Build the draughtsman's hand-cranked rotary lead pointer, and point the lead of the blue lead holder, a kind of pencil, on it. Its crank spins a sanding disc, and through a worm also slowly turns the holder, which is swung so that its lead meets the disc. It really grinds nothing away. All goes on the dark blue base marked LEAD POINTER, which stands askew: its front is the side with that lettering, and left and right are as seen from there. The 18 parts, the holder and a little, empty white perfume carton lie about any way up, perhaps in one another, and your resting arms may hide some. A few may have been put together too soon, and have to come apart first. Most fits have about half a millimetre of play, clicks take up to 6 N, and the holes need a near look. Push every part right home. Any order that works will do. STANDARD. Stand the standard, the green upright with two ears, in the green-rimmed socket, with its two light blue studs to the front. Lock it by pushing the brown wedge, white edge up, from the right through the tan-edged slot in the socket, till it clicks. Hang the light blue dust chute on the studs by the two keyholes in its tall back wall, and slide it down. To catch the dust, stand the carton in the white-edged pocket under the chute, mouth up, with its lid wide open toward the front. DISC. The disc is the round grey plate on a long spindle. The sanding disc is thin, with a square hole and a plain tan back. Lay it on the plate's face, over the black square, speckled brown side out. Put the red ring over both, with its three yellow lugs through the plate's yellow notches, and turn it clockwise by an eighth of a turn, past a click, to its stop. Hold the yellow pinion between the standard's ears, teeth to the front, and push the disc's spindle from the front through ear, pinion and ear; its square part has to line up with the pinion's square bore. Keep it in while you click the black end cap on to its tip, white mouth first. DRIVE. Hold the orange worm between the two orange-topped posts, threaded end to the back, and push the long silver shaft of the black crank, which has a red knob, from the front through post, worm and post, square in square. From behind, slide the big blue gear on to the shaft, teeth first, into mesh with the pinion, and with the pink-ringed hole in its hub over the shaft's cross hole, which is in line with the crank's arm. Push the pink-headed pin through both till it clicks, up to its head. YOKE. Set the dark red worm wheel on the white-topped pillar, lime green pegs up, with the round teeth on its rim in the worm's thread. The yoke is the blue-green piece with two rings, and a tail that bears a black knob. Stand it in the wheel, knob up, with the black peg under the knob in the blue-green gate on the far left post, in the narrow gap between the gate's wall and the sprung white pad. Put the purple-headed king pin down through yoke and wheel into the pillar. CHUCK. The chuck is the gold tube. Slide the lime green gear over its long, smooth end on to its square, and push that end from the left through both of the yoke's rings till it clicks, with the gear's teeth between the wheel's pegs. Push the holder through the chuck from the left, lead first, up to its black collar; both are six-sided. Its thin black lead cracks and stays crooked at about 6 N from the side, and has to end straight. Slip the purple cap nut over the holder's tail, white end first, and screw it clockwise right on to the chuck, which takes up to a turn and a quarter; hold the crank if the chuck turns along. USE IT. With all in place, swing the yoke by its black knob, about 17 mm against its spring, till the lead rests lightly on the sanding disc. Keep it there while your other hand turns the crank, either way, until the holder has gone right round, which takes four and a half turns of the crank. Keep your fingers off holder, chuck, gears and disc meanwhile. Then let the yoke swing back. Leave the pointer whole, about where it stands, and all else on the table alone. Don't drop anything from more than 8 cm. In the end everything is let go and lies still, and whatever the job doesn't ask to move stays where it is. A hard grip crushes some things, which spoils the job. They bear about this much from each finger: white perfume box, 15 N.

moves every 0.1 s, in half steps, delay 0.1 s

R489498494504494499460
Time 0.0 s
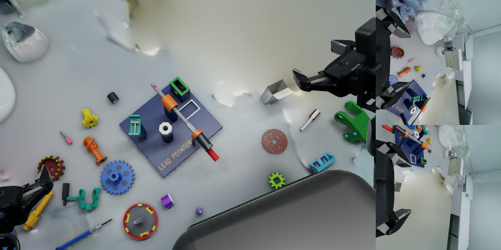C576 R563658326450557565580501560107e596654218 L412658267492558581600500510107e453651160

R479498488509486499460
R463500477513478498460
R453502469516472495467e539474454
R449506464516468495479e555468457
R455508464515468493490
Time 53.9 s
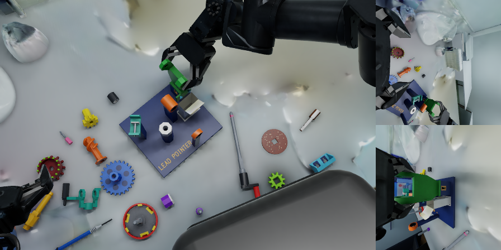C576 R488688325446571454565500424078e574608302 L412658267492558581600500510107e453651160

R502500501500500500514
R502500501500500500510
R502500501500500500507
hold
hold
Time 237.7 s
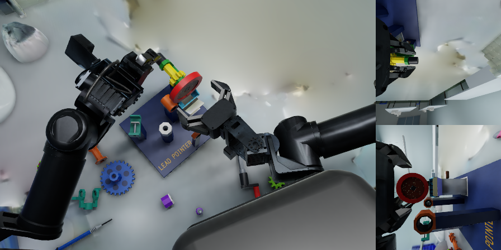C576 R498680314436523573424497435104e609628281 L476675332535568564553429547034e430643217

R541516491487502494460 L475500468489504509507
R561520489482504492460 L461498459485504512500
R568522487477506492470 L455500453483506513500
R568522485479506493482 L455500453483506513500
R567522483479506493492 L453508452483506513500
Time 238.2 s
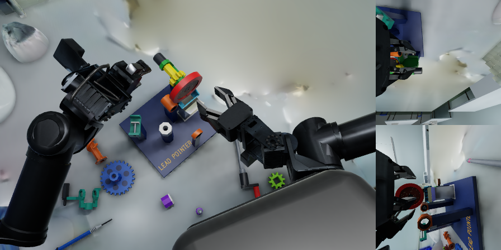C576 R511684312440538571422492439050e617623279 L468676322531579553561441553040e425640214

R568522481478506490500 L454516450483506513500
R561520481478506490500 L455520451483506513500
R555518481477506492500 L459524452483506513500
R551518479477504492500 L459530452481506513500
R548518478480504491500 L461532453482506511500
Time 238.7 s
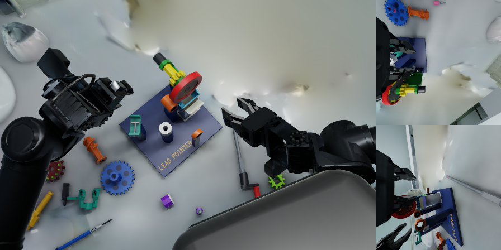C576 R527690307448556564417485446046e627615275 L457681309523590538570457558040e418636210

R541516478480506491500 L460536457483504511500
R536518474479506493500 L459542454483504513500
R534516476481504494500 L462542455483504511500
R532518473479504493500 L464546456484504509500
R529518472477506492500 L462550455482504511500
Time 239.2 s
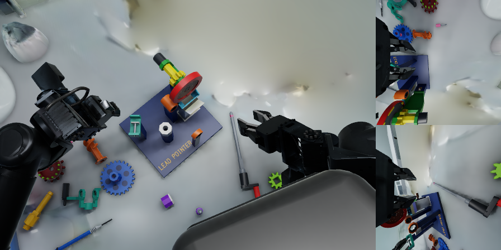C576 R537696300456572554413482453046e632609273 L447690298515596524576473560040e414633208

R524516472479506493500 L464550456482504511500e484484497
R520516471479504493500 L467550461486504510500e485484499
R519518469477504492500 L465552461486504510500
R515514474481504494500 L469552462485504507500
R510514472481506494500 L468554464487504508500
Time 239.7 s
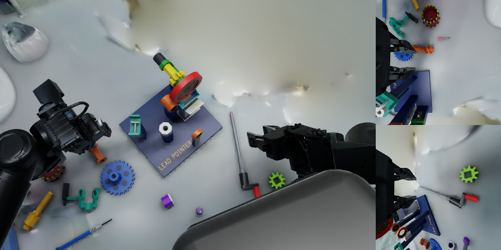C576 R544702291465586538409479463046e633607272 L438704287507599508580490559040e412631207

R507516467479506493500 L468556464486504510500
R501516466479504493500 L473554461484504509500
R496520456475506492500 L488530479492502504500
R490524448472506490500e484528503 L498508495
R481526443472506490500e480536504
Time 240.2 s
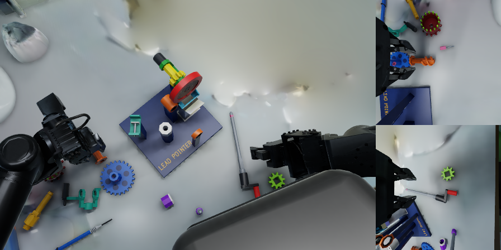C576 R546707281474594521406480473046e632608273 L432713281501600500582499557040e413631207

R480524447475506492500 Le492490504
R478518452479504495500 Le492490506
R486510478490502499500
R489508483492500497500
R490510480491502497500
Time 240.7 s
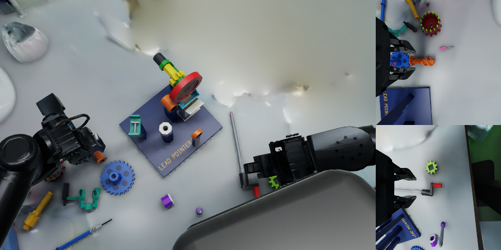C576 R543712270481598504403482482046e627615274 L432713281501600500582499557040e412630208

R486508478490502499500
R489506483492502497500
R489506488494502498500
R491504490496500499500
R494504492496500499500
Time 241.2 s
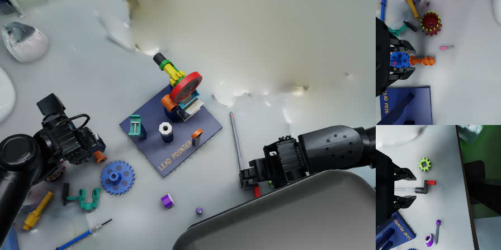C576 R541714266483598498403483484046e625618275 L432713281501600500582499557040e412630208

R492504491496500499500
R492504491496500499500 Le494490506
R492504491494502500500 Le494490506
R496502494
R496500499
